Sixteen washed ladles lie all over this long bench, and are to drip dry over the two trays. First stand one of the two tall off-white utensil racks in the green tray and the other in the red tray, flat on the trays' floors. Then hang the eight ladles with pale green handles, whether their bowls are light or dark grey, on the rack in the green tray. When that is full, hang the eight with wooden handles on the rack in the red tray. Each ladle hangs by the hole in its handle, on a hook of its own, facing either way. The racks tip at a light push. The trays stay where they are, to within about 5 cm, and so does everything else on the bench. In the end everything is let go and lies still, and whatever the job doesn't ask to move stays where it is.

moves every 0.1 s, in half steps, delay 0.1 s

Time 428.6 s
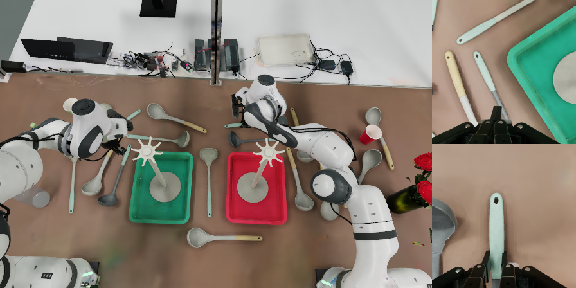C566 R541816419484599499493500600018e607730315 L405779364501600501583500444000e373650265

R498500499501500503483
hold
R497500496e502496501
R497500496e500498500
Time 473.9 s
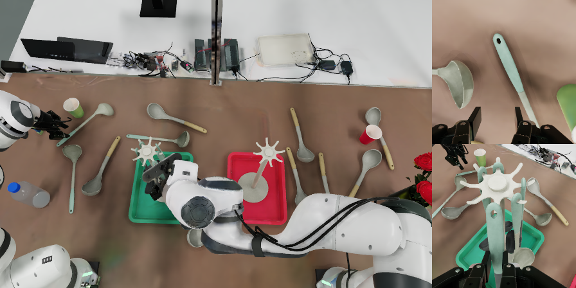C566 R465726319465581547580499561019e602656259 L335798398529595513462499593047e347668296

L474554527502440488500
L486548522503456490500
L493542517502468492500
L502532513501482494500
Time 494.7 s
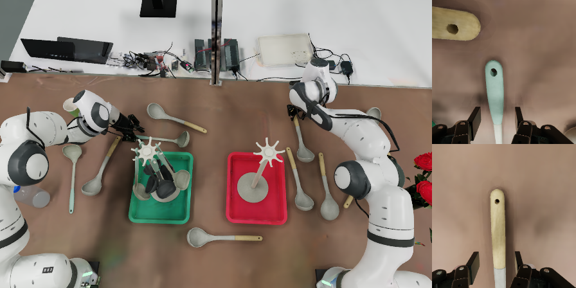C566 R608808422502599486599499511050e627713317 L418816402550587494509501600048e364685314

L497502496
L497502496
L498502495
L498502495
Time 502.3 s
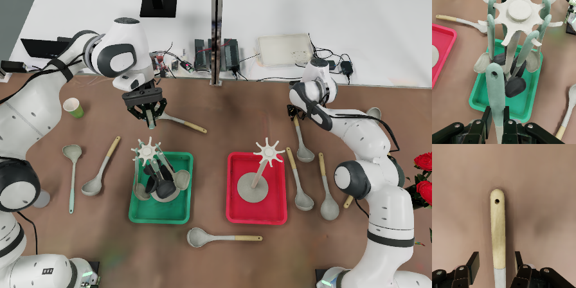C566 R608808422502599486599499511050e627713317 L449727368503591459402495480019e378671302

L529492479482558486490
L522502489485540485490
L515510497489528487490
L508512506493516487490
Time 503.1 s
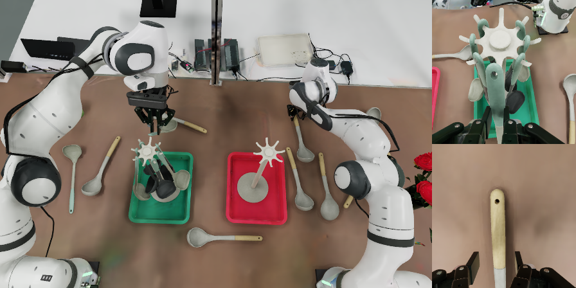C566 R608808422502599486599499511050e627713317 L453725360491587451401497511019e387679307

L502506517498506490490
L503506515498504492490
L502506513498502495490
L503504506
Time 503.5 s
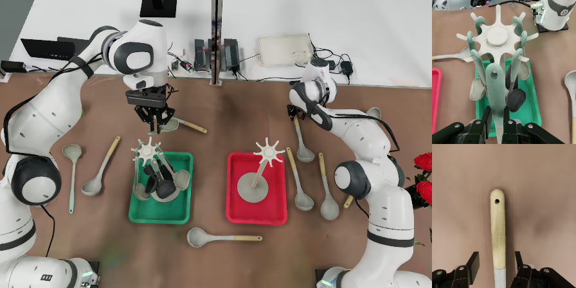C566 R608808422502599486599499511050e627713317 L453726362493587451401499514019e386680308

hold
hold
L499496497
L499496497
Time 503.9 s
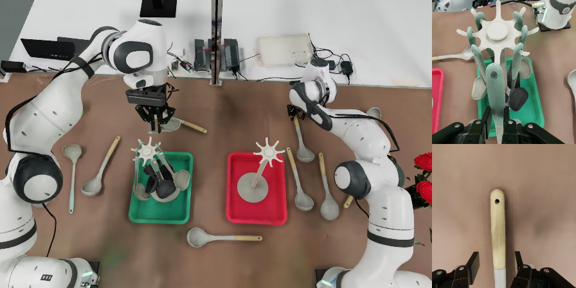C566 R608808422502599486599499511050e627713317 L454727362494586450401501514019e387682309

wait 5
L497502494
L494504486
L493504483
L494506481
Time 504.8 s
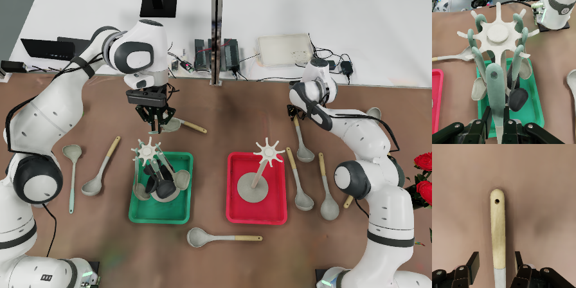C566 R608808422502599486599499511050e627713317 L454726362493586450401501515019e387681309

L497506485
L501506489
L504506493
L506506494500496496490
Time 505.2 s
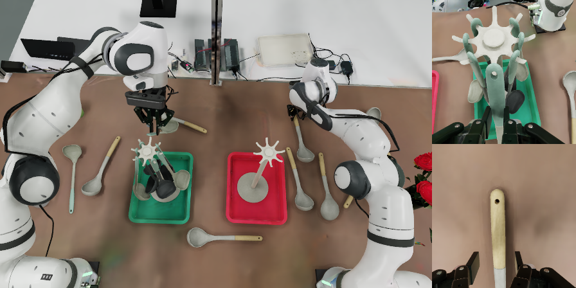C566 R608808422502599486599499511050e627713317 L452726360491586450401498516019e386680308

L507506495500496496490
L507506495500496496490
L506504492
L505504491
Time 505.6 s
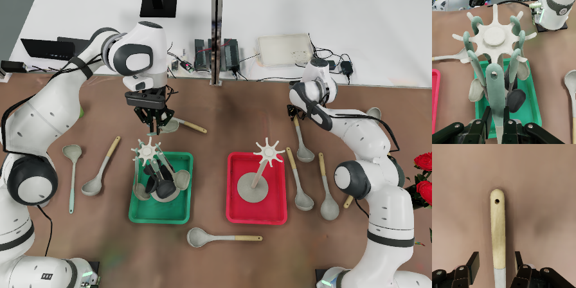C566 R608808422502599486599499511050e627713317 L452727361492587451401500515019e385679308

L504502493
L503502495
L504500497
hold
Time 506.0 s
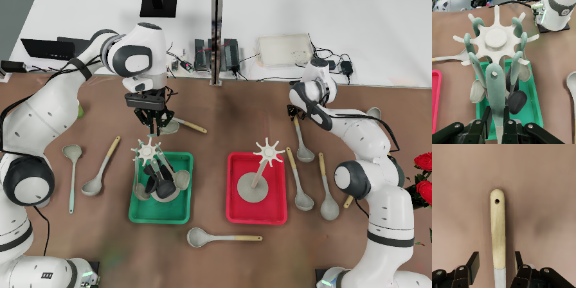C566 R608808422502599486599499511050e627713317 L453727359493586450401500514019e383678307

hold
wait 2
L498512490
L496522478
L493522478
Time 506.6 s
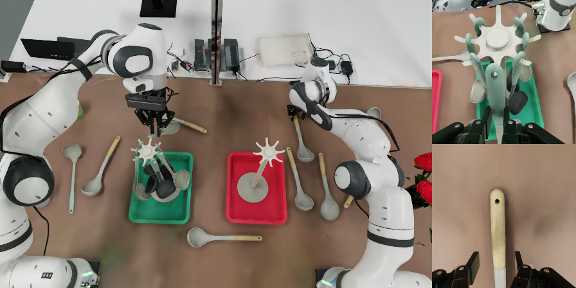C566 R608808422502599486599499511050e627713317 L453728359494586450401501514019e383677307

L491516484
L492508489
L495504493
L498500495
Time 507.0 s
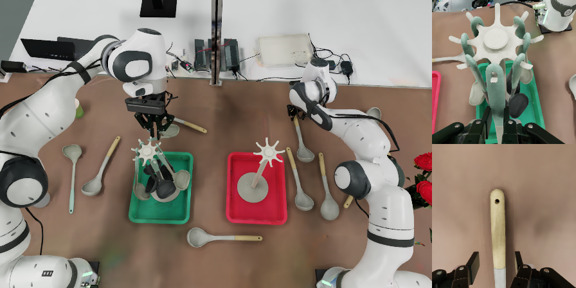C566 R608808422502599486599499511050e627713317 L453730357494586450401500513019e380675305

L497500496
hold
hold
hold
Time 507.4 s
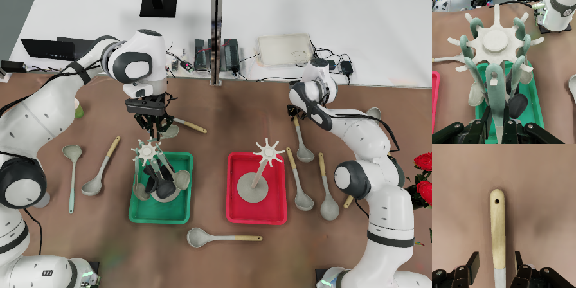C566 R608808422502599486599499511050e627713317 L452730356493586450401500514019e380674305

hold
hold
hold
L502500501499500497518
L502500501499500497518
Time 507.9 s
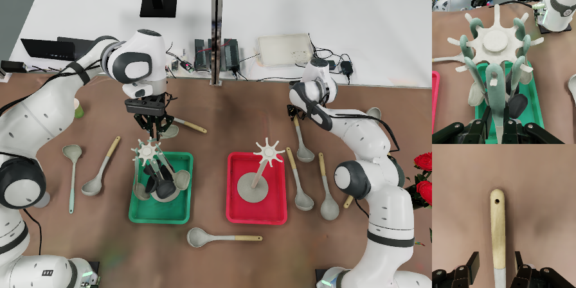C566 R608808422502599486599499511050e627713317 L452730356493586450401500513019e380674305

L499500502501500498518
L499500502500502500510
hold
hold
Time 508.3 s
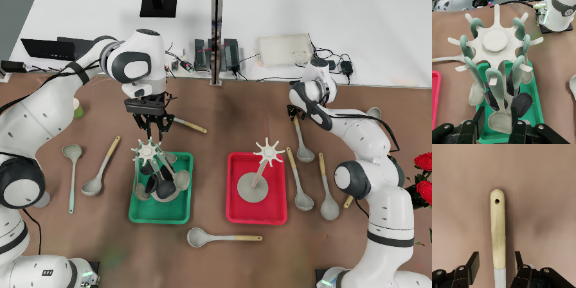C566 R608808422502599486599499511050e627713317 L452730357494586450401501513037e379674305

hold
hold
hold
hold
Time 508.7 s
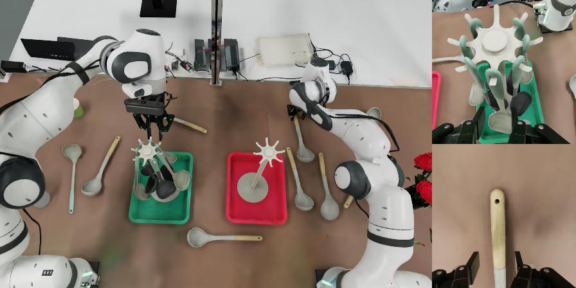C566 R608808422502599486599499511050e627713317 L452730357494586450401501513037e380674305

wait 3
L496502503
L496498507502496501500
L494494511502492501500
L490494519506476501500
L488496527512462499500
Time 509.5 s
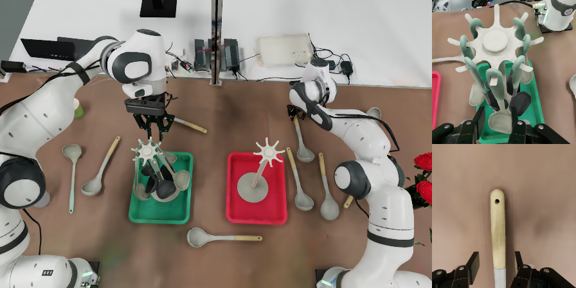C566 R608808422502599486599499511050e627713317 L452730357494587450401501513037e379674304

L482504534518440500500
L473512529521424502500
L465522522522416505505
L458530516524412510505
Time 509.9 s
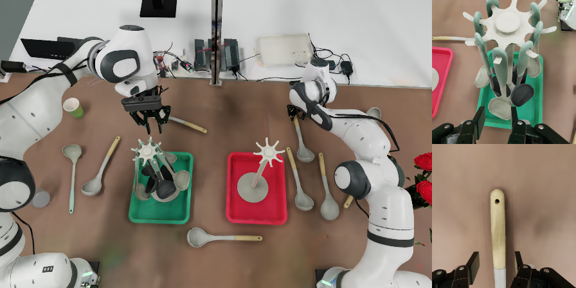C566 R608808422502599486599499511050e627713317 L451730364508590457401502487038e374669300

L454540510522408514500
L452544506522406518500
L450548505519406519500
L448548504518406521500
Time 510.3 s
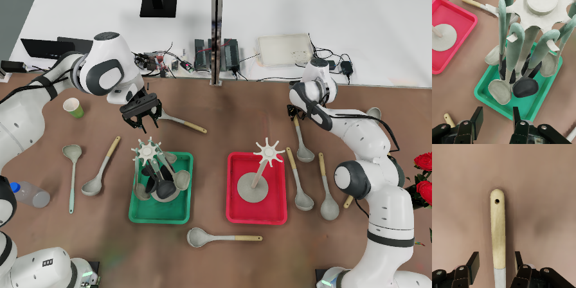C566 R608808422502599486599499511050e627713317 L446734368519594472415502447042e370659287

L446546503517406520500
L446544503515406519500
L445544501513406518500
L444544500511406517500
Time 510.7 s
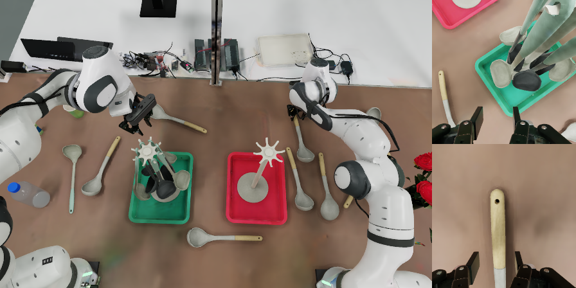C566 R608808422502599486599499511050e627713317 L439740370518597487445499416042e372653274

L443544497508406515500
L444544495506406514500
L442544494505406512500
L442544494503406511500
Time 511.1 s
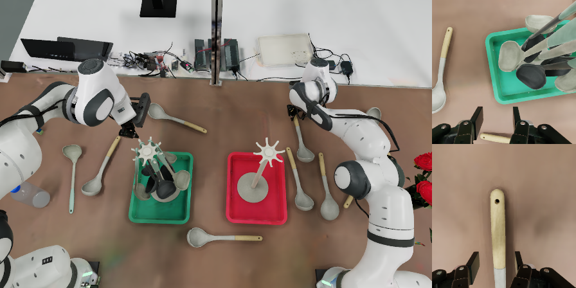C566 R608808422502599486599499511050e627713317 L431746371513599497486499401042e375651266

L438544492503406511500
L439544491501406512500
L438544490501406512500
L436544489501408512500
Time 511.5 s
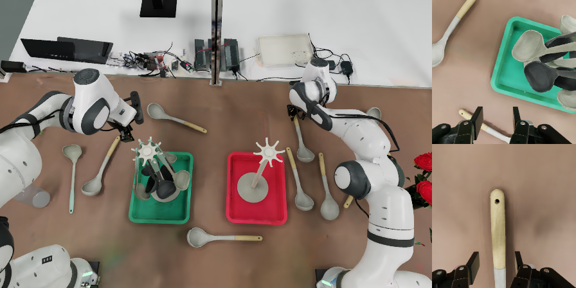C566 R608808422502599486599499511050e627713317 L423751370508600500531498405042e376650262

L434546488502408510500
L435546486500408509500
L436546484500408509500
L436544484500408509500
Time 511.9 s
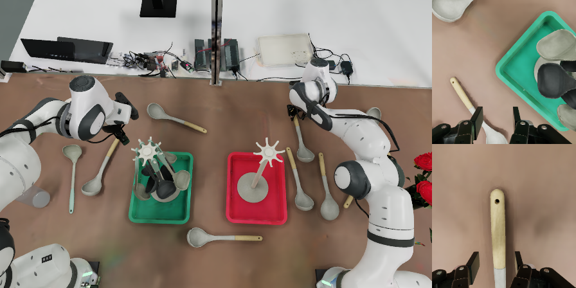C566 R608808422502599486599499511050e627713317 L414757368504600500569498428042e377650260

L439544483501408507500
L439544483501408507500
L438544481499408506500
L441542480500408504500
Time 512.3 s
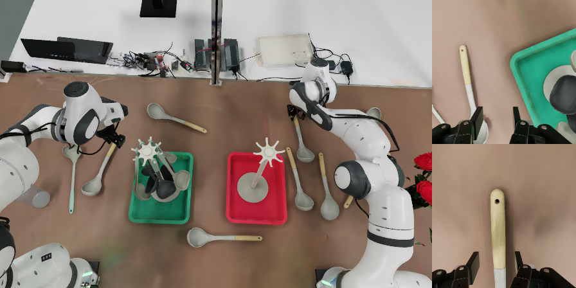C566 R608808422502599486599499511050e627713317 L405763365501600498594499465042e377650259

L441542480501408503500
L443542479501408503500
L446540478500406500500
L449540477501406498500
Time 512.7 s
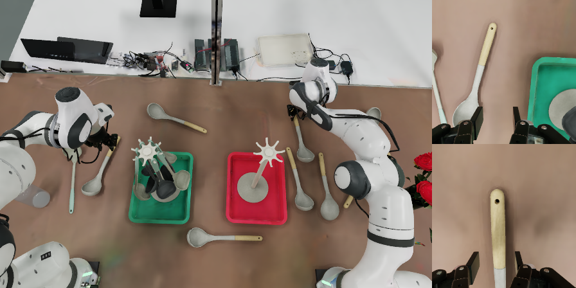C566 R608808422502599486599499511050e627713317 L395769363499600496600501509042e377649259

L449538477501406498500
L447538476501406498500
L447536476503406499500
L446536478503406499500
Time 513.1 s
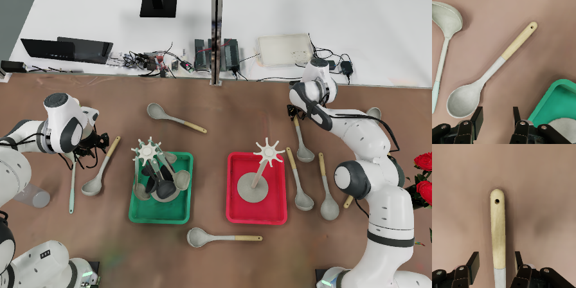C566 R608808422502599486599499511050e627713317 L387774360501600494586502551042e376649259

L444534477503406499500
L444534477503406499500
L443532479504406500500
L444532477504406500500
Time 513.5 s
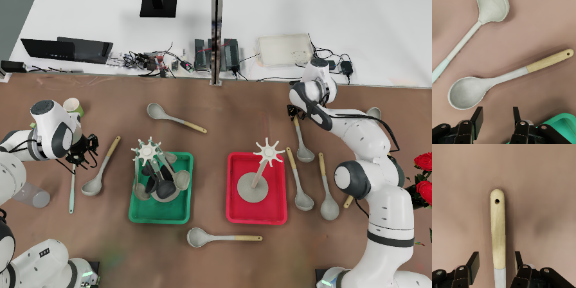C566 R608808422502599486599499511050e627713317 L377779357504600494555503583042e376649258

L444532477504406500500
L445532475504406500500
L446532474504406500500
L449532473504406500500
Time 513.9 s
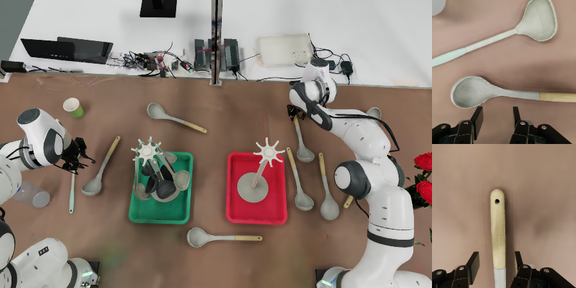C566 R608808422502599486599499511050e627713317 L369783354507600497514503599042e376649258

L450532471504406500500
L451532469504406500500
L454532467504406500500
L457534466504406500500
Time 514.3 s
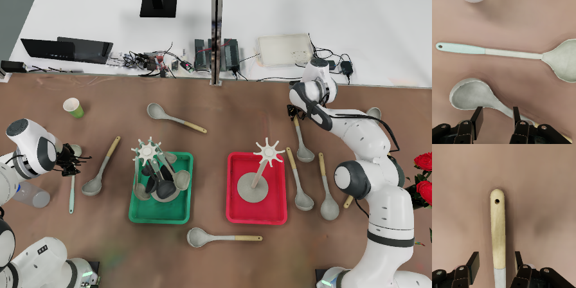C566 R608808422502599486599499511050e627713317 L361788350509600500470503595042e376649257

L459534462504406500500
L462536462504406502500
L463536458505404503500
L466538457505404503500
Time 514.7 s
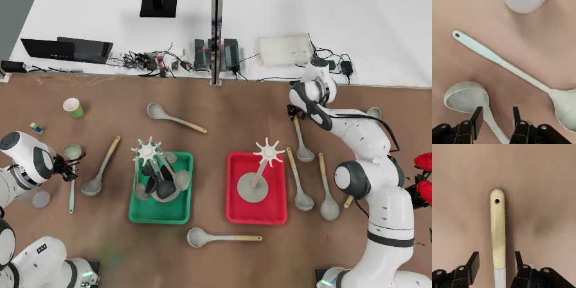C566 R608808422502599486599499511050e627713317 L355793345509600504431503573042e376649257

L468540454505404503500
L469542452505406503500
L472542454505410503500
L474544455505414503500
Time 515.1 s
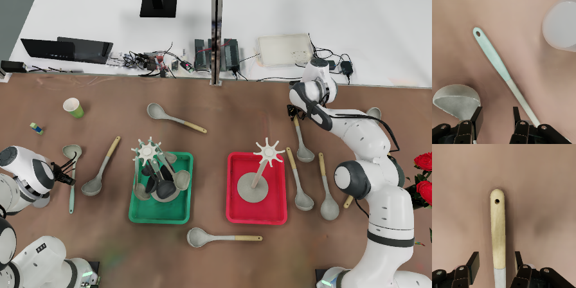C566 R608808422502599486599499511050e627713317 L350799339506599509406502535042e376649257

L479544462505424503500
L486546467504432502500
L493542476504448502500
L498538483503460499500
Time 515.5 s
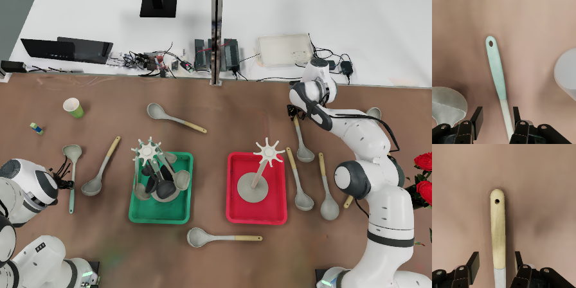C566 R608808422502599486599499511050e627713317 L346804333500599512400500501042e375649259

L500530491503474499500
L503524495503482499500
L504516497502488501500
L504512497502490501500
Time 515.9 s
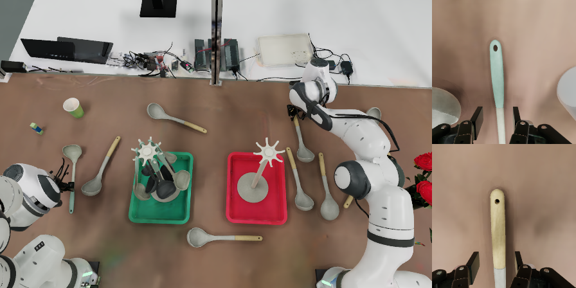C566 R608808422502599486599499511050e627713317 L346808332500599513401501489042e371650263

L503508499502492501500
L501506498501494503500
L501506498501494503500
L502506496
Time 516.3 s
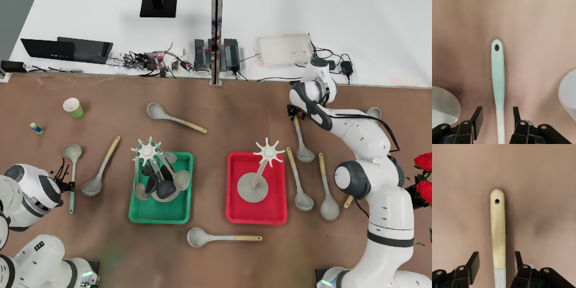C566 R608808422502599486599499511050e627713317 L346808332499599513401501487042e370650264

L502504496
hold
hold
hold
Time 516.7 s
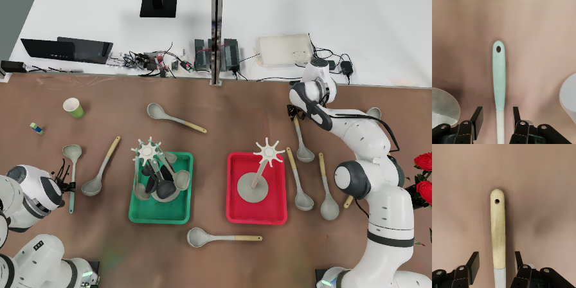C566 R608808422502599486599499511050e627713317 L346809332498599513401500485042e370650264

hold
L498516499
L495528497
L497532496
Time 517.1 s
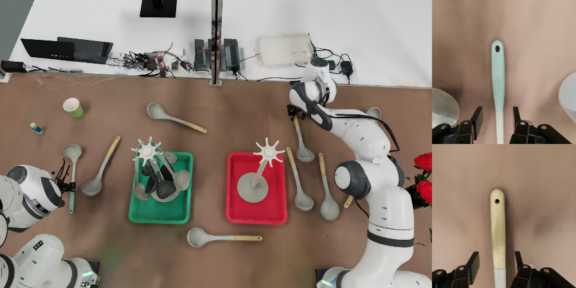C566 R608808422502599486599499511050e627713317 L345809332497599513401499486042e368650265

L502540496
L501542498501498494500
L503540499
L507536499e485518553
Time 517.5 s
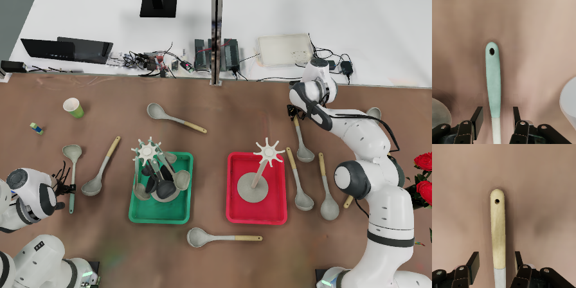C566 R608808422502599486599499511050e627713317 L345814331498599514401500487042e360652269

L505526503
L501516507
L493508510
L488504510
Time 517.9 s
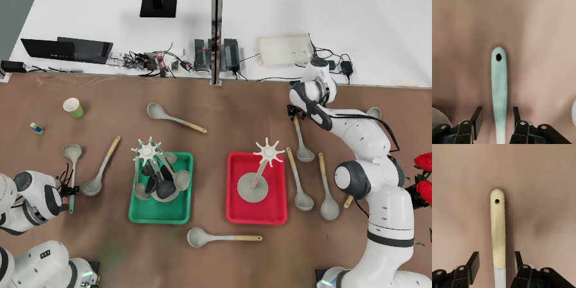C566 R608808422502599486599499511050e627713317 L347817330499599514401501486042e358653274

L489502508
L490502506
L493502505
L494502503
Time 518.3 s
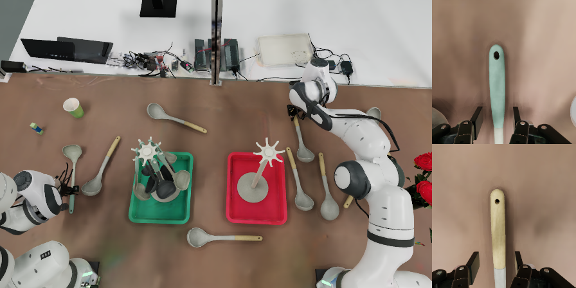C566 R608808422502599486599499511050e627713317 L346818331499599514401501486042e358654275

L496502503
hold
hold
hold
